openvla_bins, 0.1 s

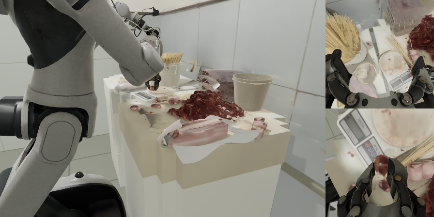R -57 -113 1102, -2 63 77, 100 -3 5, 25. L -22 -409 1194, 81 51 29, 11 36 -93, 121. Camera 355, 0 -94 -34

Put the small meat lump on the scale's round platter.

130 124 138 130 132 130 0 128 128 128 128 128 128 255
